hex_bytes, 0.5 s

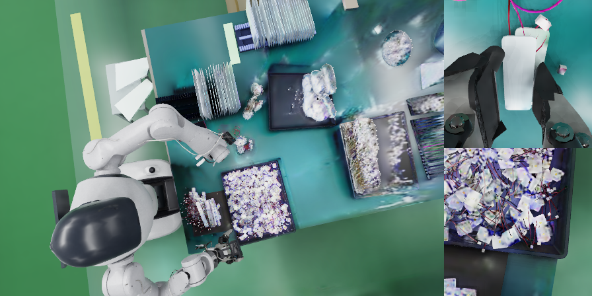R 71 1161 -301, 75 61 28, 35 0 -94, 121. L -24 1357 121, 0 100 0, 70 0 -71, 16. Camera 1373, 0 99 12, 100 0 0

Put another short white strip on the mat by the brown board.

8008008008008008000007FF7F8707800800800EB9
